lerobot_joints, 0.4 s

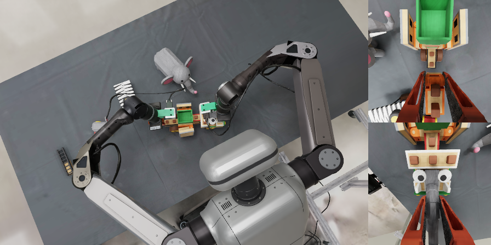R joints 39 149 -47 -3 -90 37, 318 -127 178, 0 1 -100, 90 -43 -1, 23. L joints -33 151 -77 -5 72 43, 419 96 138, -14 -30 -94, -91 42 1, 31. Camera 151 139 1281, 18 -10 -98, -49 -87 0
{"right_j1.pos": 39.2, "right_j2.pos": 149.1, "right_j3.pos": -47.2, "right_j4.pos": -3.5, "right_j5.pos": -90.1, "right_j6.pos": 37.2, "right_grip.pos": 23, "left_j1.pos": -33.5, "left_j2.pos": 150.6, "left_j3.pos": -77.3, "left_j4.pos": -5.0, "left_j5.pos": 72.5, "left_j6.pos": 43.1, "left_grip.pos": 32}

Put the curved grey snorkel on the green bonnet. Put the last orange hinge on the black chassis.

{"right_j1.pos": 38.6, "right_j2.pos": 149.1, "right_j3.pos": -47.4, "right_j4.pos": -3.8, "right_j5.pos": -90.3, "right_j6.pos": 36.7, "right_grip.pos": 10, "left_j1.pos": -33.5, "left_j2.pos": 150.6, "left_j3.pos": -77.3, "left_j4.pos": -5.0, "left_j5.pos": 72.5, "left_j6.pos": 43.1, "left_grip.pos": 19}
